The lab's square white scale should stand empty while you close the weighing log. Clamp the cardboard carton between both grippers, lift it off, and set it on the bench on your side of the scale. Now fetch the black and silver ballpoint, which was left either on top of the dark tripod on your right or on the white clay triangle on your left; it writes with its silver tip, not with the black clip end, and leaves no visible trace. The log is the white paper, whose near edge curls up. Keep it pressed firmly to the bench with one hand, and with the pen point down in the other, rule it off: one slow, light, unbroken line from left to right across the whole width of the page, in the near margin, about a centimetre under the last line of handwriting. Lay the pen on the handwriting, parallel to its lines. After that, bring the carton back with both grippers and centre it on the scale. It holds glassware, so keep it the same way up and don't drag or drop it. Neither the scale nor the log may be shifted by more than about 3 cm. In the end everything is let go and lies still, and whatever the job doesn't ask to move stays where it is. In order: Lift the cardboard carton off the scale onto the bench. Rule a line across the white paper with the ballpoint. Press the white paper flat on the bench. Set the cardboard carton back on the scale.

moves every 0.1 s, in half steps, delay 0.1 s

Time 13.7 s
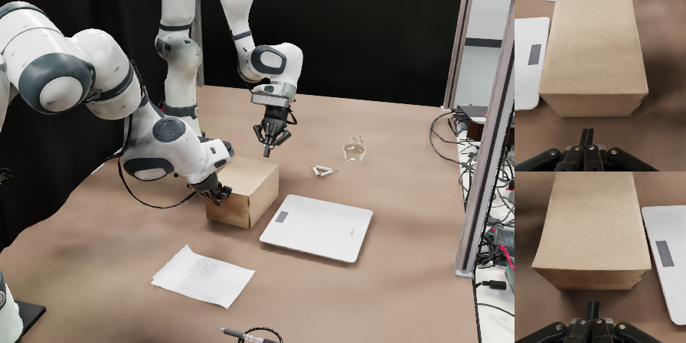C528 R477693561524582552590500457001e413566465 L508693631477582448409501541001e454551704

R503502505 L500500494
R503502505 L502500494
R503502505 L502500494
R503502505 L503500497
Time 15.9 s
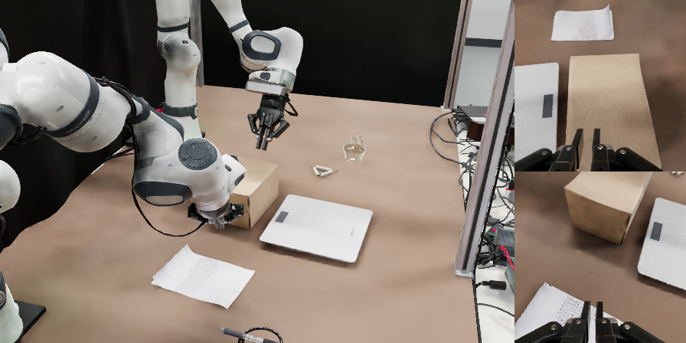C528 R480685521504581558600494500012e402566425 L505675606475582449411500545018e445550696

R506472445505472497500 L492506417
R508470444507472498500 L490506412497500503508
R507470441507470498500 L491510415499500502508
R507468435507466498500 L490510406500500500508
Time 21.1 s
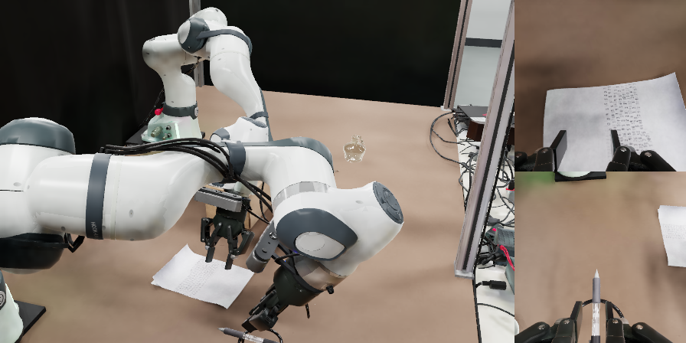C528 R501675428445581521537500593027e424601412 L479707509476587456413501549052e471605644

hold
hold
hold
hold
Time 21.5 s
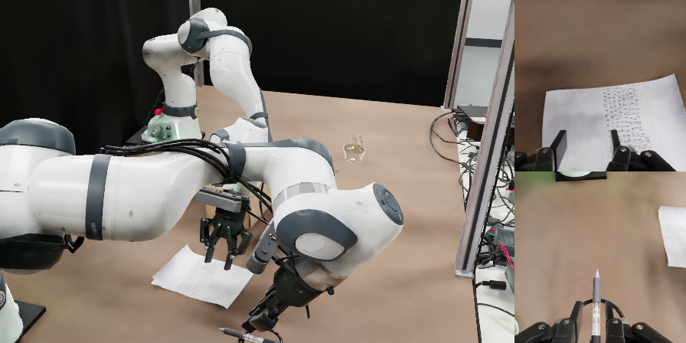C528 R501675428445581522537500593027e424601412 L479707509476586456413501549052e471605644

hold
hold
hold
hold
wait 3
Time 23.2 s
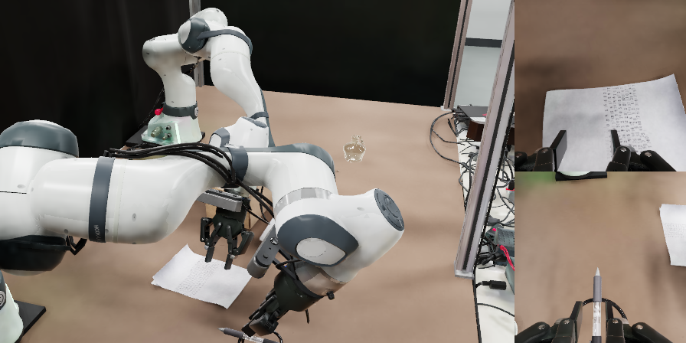C528 R501677427444580521537501593027e425602412 L479707509475586456413500549052e471605644

R501540504
R499530502e494520481
R501524498e494518481
R503522499
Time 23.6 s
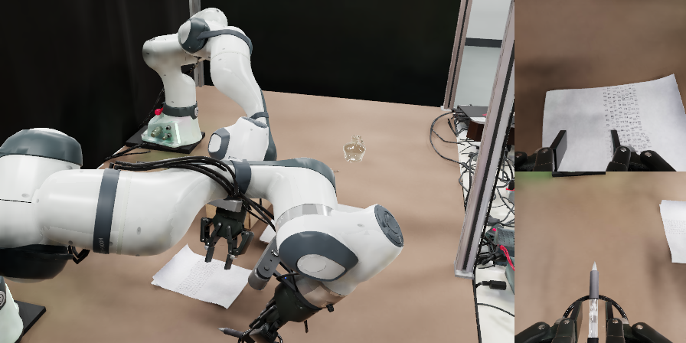C528 R501683428444580523537500593027e425605412 L479707509475586456413500549052e471605644

R500520500
R498514499
R501510498
R501506498
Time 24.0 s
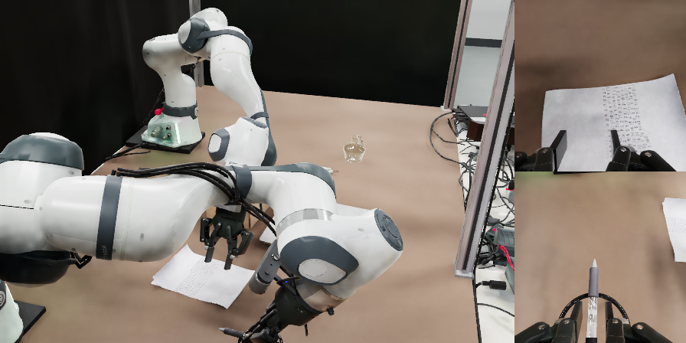C528 R501685428443579522536500593027e426607411 L479707509475586456413500549052e471605644

R501504498
R501504498
R501504498
R500506500499502496473
R497506501499502497473
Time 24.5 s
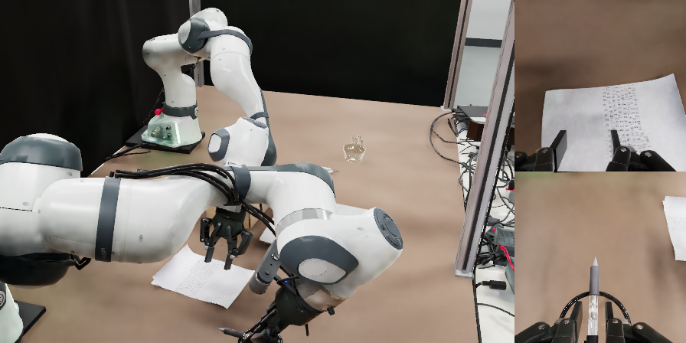C528 R501685428444580521536500593027e425607411 L479707509475586456413500549052e471605644

R497504501498500499474
R497502501500500500489
R499500502500500500491e499510496
R499498502500500500491e499512496
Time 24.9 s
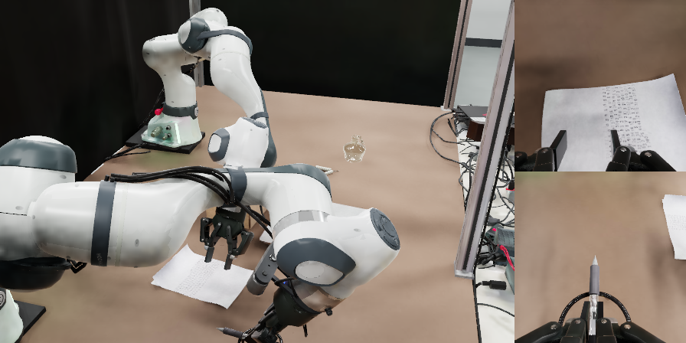C528 R501686428445581522537500593009e424607409 L479707509475586456413500549052e471605644

R499494502500500500491
R496492501
R494480498
R495468496
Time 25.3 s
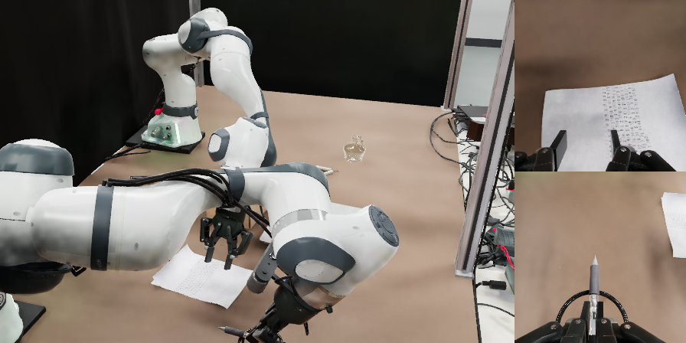C528 R501686429446582522537500593009e424608408 L479707509475586456413500549052e471605644

R495452496
R494438494
R494428492
R495422490
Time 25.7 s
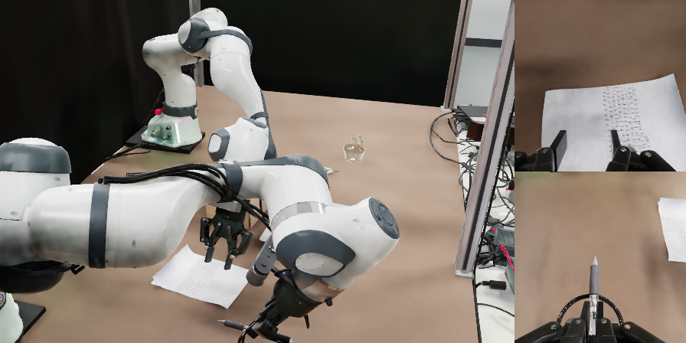C528 R501681429446581523537499593009e424607408 L479707509475586456413500549052e471605644

R497436490e505484516
R496454492e506490515
R497472495
R496484492
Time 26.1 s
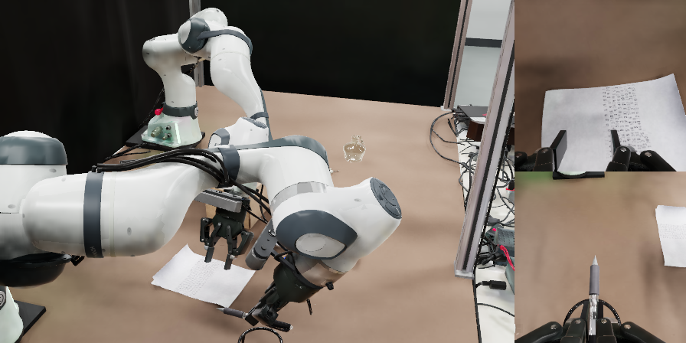C528 R501674429447582522537499593009e423605408 L479707509475586456413500549052e471605644

R496488492
R496488492
R498490493
R501492496
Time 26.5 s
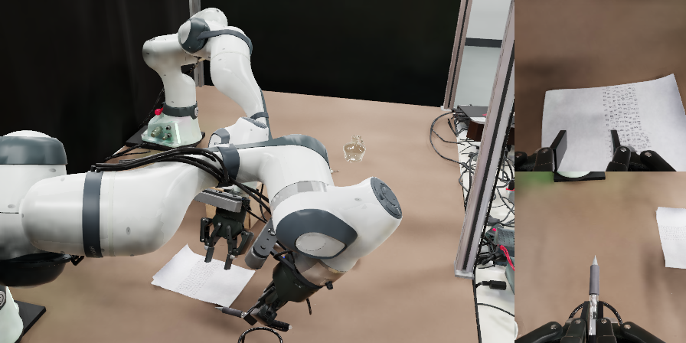C528 R501673428446581522537499593009e423605408 L479707509475586456413500549052e471605644

R504494501
R503496503
R503498503
hold
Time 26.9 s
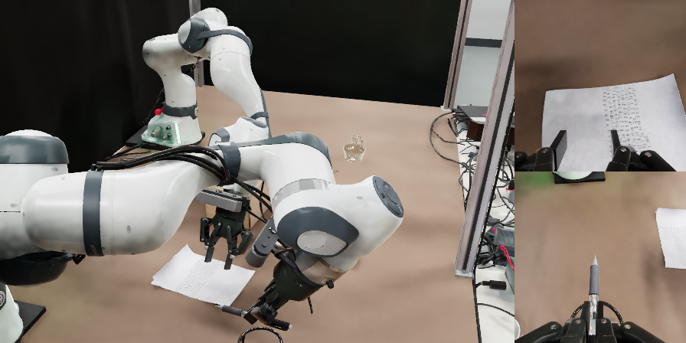C528 R501672428445581522537500593009e424605409 L479707509475586456413500549052e471605644

hold
R497500495
R497500495
hold
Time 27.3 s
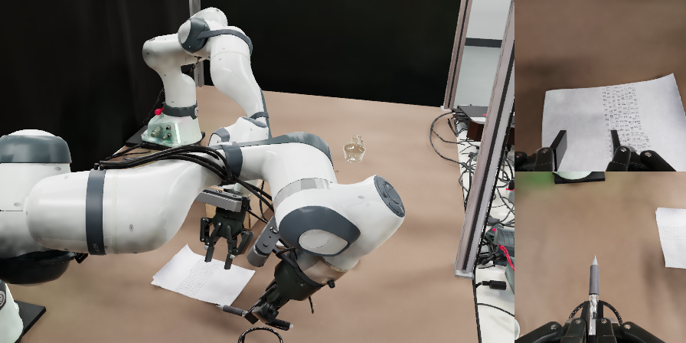C528 R501673428445581522537500593009e424605410 L479707509475586456413500550052e471605644

hold
hold
hold
hold
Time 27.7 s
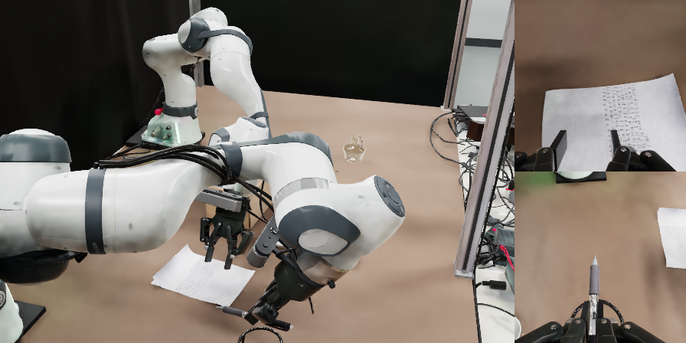C528 R501672428445581521536500593009e424605410 L479707509475586456413500550052e471605644

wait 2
R499500504
R497504522497504495491 L500510500
R495508539493508489491 L501520498
R488512566486516480491 L501528498
R476510585482522473491 L503534497
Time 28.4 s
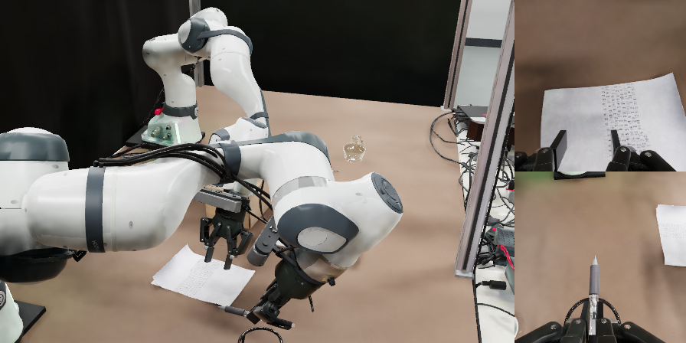C528 R502674430448583520537500593009e423603409 L479707509475586456413500550052e471605644

R467504571484518478491 L504532495
R453500571483518475491 L504534493
R448500571480520472491 L503536491
R455498565482520473491 L504532489
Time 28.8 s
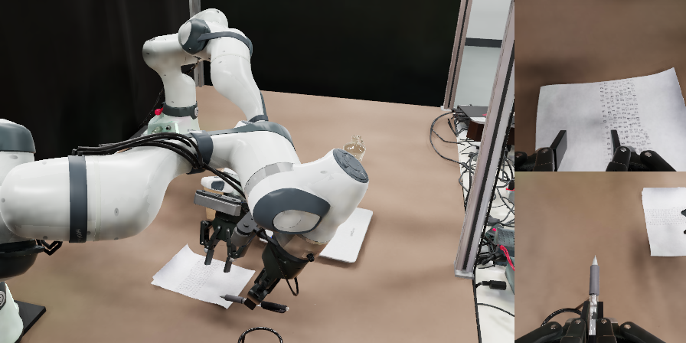C528 R500675441460590518545502589009e414597403 L478710510475587457413500550052e471606644

R448496565479518470491 L506526489
R447494562475518466491 L506520487
R455492552477516467491e417432489 L507514485
R450488555476518464491e414426498 L507512485
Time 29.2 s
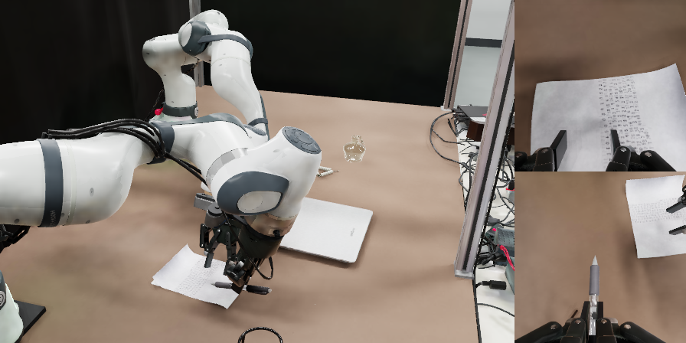C528 R494676451470594516552502585009e405591398 L478712511475587457413500550052e471607644

R448484554475518462491 L507512485
R454482548474516464491 L507512485
R449480550475516462491 L507512485
R449480550476518460491 L504510487
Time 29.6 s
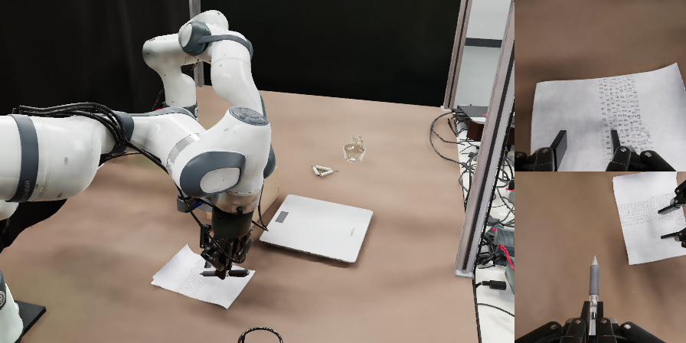C528 R486676461484598510558501581009e395583397 L478713510475587457413500550052e471608644

R457480547477516461491 L502506488
R454480548478516459491 L499502491
R455478552476518458491 L496498494
R462476549480516459491 L497496497
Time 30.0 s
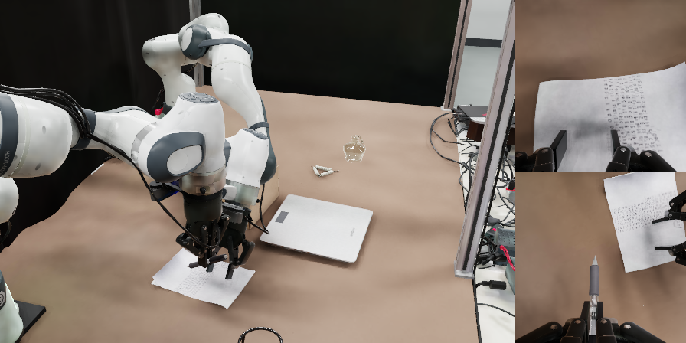C528 R477676470498600502564500577009e386576399 L479715509475586456413500549052e472610643

R461478552479516457491 L497496501
R462478555479516455491 L501498504
R470478551483516456491 L501500504
R470482557483516456491 L501500504
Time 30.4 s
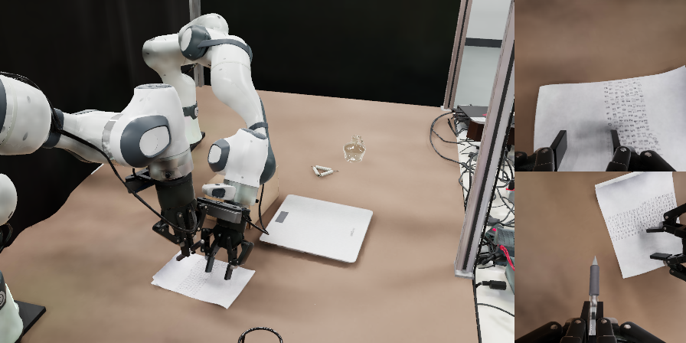C528 R467675478513599492569497573009e379570403 L479714508475586456413501550052e471611643

R471482560483516452491 L501500504
R481482557486512455491 L501500504
R481486563486512453491 L501500504
R481490569485512451491 L499498504
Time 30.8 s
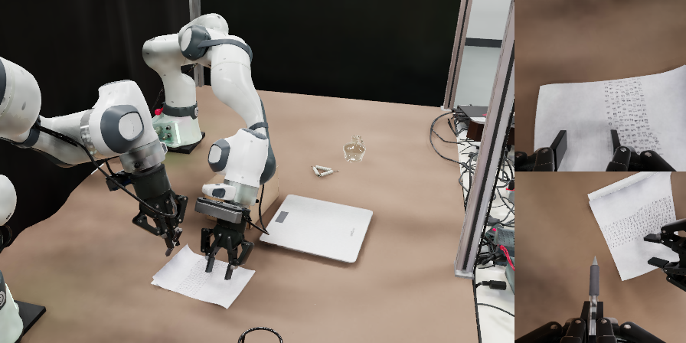C528 R457676487529594481573491568009e377563410 L479714508475586456413501549052e471611643

R490488566488512456491 L499498504
R490496579488510454491 L499498504
R493500589488510449491 L499498504
R500496582491508453491 L499498504
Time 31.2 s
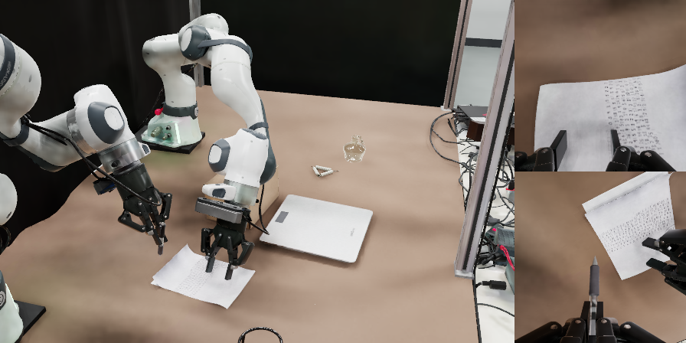C528 R450679493541587472576484563009e377557422 L479714508475586456413501549052e471611643

R500504589489508450491 L499498504
R502512594488508447491 L499498504
R510506590491506453491 L499498504
R517516599491506453491 L499498504
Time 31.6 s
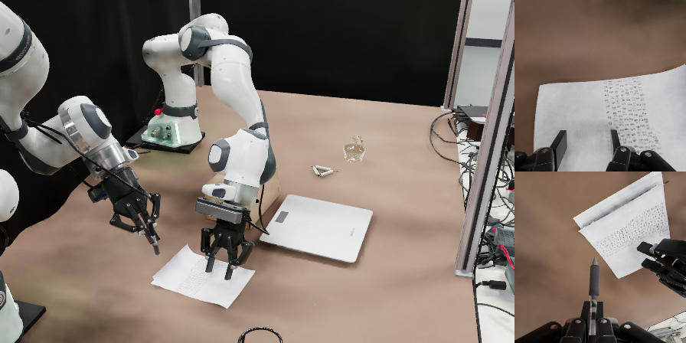C528 R445683500553576463576476560009e378551443 L479714508475586456413501550052e471611643

R517526605493506453491
R516530603495506458491
R527536589499502466491
R536538574500500475491
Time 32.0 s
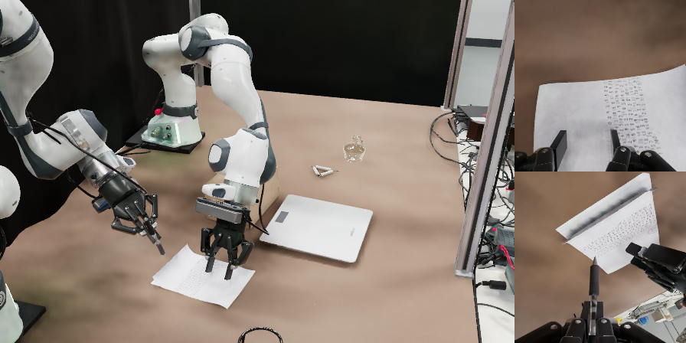C528 R445687507564563456573467559009e373550470 L479714508475586456413501550052e471611643

R539536560504500482491e456540629
R535528554506500487491
R529520552510498489491
R523512552511498491491
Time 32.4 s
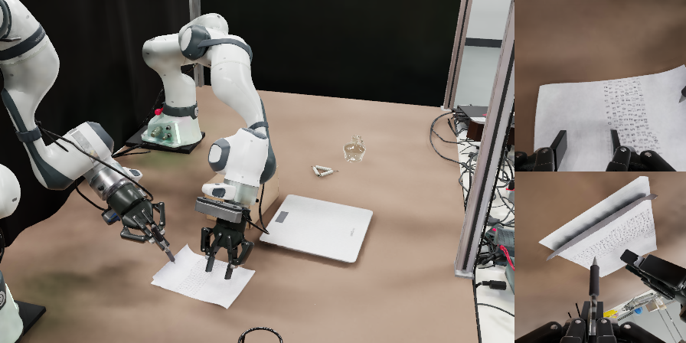C528 R450694509567557453572465560009e368554489 L479714508475586456413501550052e471610643

R519510551513498494491
R517510548513498494491
R517510548513498494491
R518512546513498494491
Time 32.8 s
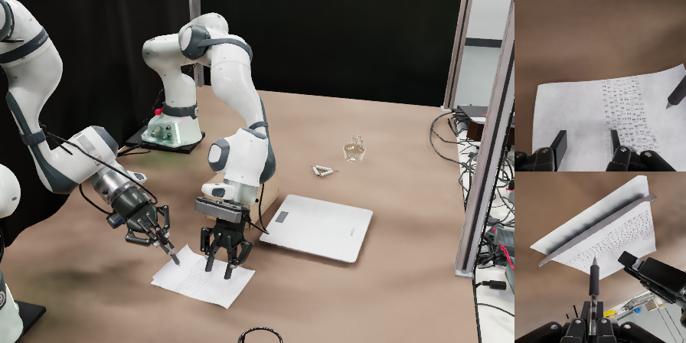C528 R452696509568556453572464560009e367556493 L479714509475586456413500550052e471610643

R518510546513496494491
R516508546510496495491
R514504547510496495491
R511502548512496496491
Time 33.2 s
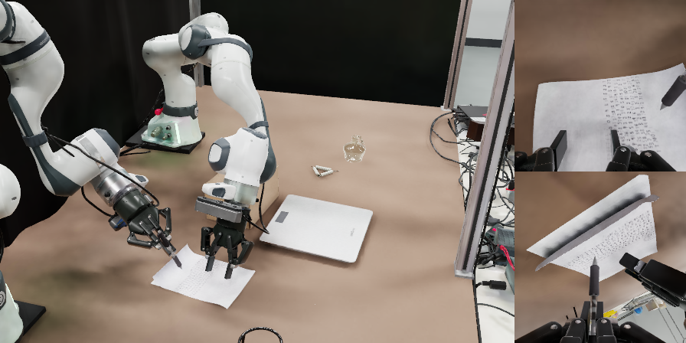C528 R453697508568556453572464560009e367558495 L479714509475586456413500550052e471610643

R511500550512496496491
R509500549512496496491
R509500541510496495491
R506500527506498496491
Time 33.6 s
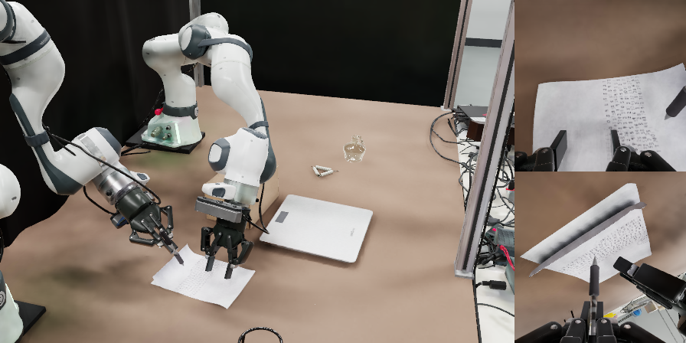C528 R454697512569557455571461559009e366558496 L479714509475586456413500550052e471610643

R501502515
R500502506
hold
hold
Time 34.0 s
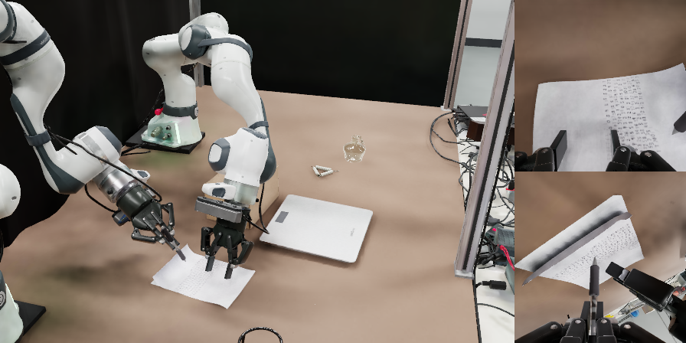C528 R454697515570557456570459558009e366559498 L479714509475586456413500550052e471610643

hold
hold
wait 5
R504500514 L501504498
R509502529 L499508497
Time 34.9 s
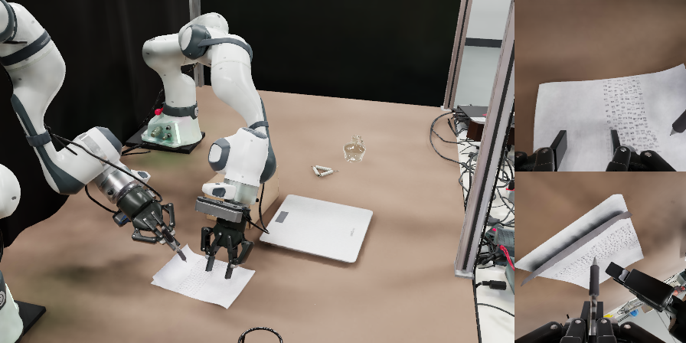C528 R454697515570556456570459559009e366559498 L479714509475586456413500549052e471610643

R514506539 L499512497
R519510544498502499491 L499514497
R519516544494502500491 L501518498
R519520544491504501491 L501520496
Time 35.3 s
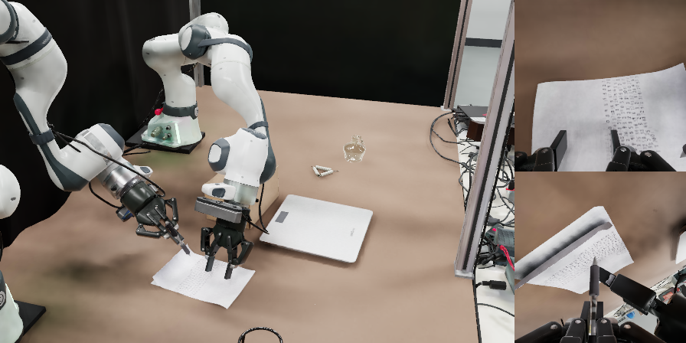C528 R456697520571556458569457558009e366560500 L479714509475586456413500550052e471610643

R519522544491504501491 L501524496
R519524542493504502491 L503528499
R515524530493504502491 L503530499
R509524518495504503491e487536544 L502532501
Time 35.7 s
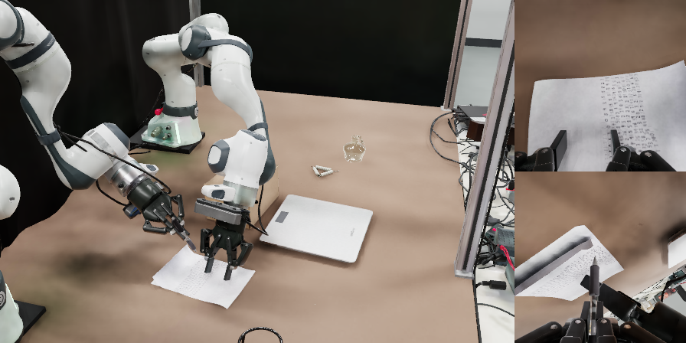C528 R459698527572555457568457559009e365564506 L478716510475587457413500549052e471610643

R504522508495504503491 L502530501
R499520502494504504491 L502530501
R498516499497504503491 L502526501
R498516499497504503491 L504524501
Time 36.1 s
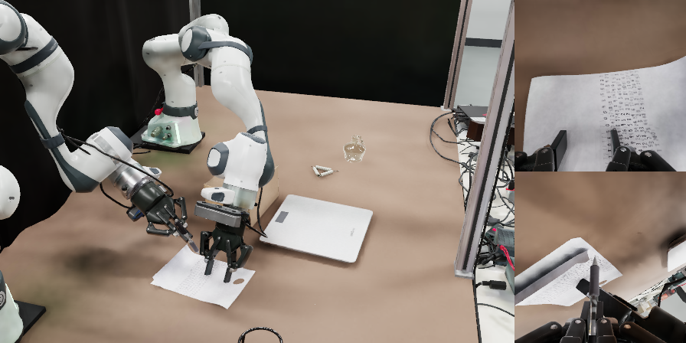C528 R460701528572554457568457559009e365567510 L478718510475586456413500549052e471611643

R496512499497504503491 L504524501
R495508496497504503491 L504524501
R493506496497506503491 L504524501
R492504493499506504491 L504524501
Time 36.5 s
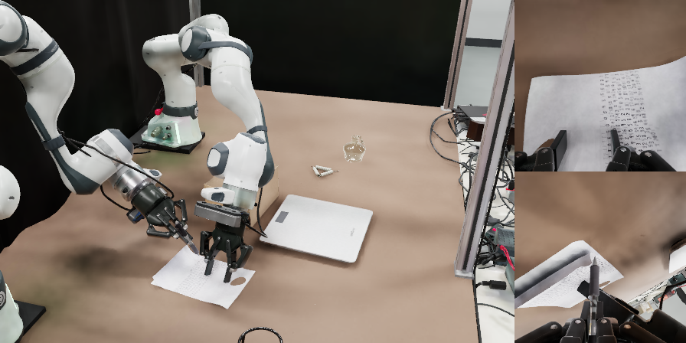C528 R460703528572554457568458560009e364568511 L478718510475586456413500549052e471611643

R489504488499506504491 L504524501
R489504484499504504491 L504524501
R484504478499504504491 L502524501
R482504471 L504524501
R481504468 L502524501
R479502463 L502524501
R476502460 L502524501
R472502457 L502524501
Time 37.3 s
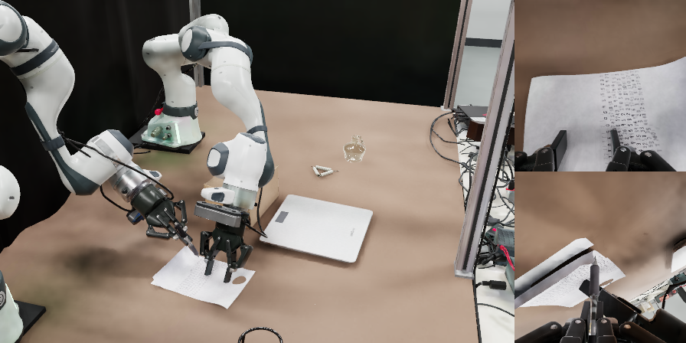C528 R460703527572554456568458560009e364568511 L478718510476586456413500549052e471611643

R470502456 L502524501
R469502456 L502524501
R469502456 L502524501
R469502456 L502524501
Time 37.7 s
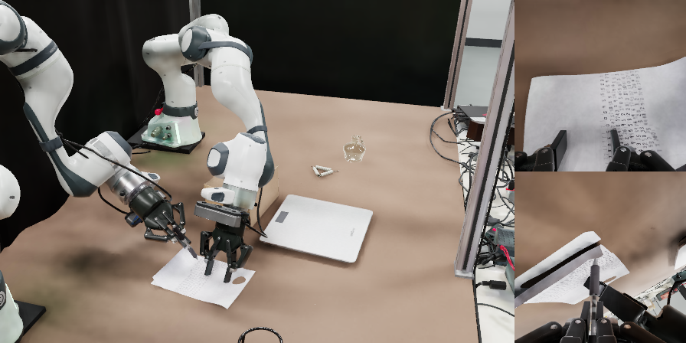C528 R459703524572553455568458560009e364568510 L478718510476586456413500549052e471611643

R469502456 L502524501
R468502457 L502524501
R467502459 L502524501
R467502459 L502524501
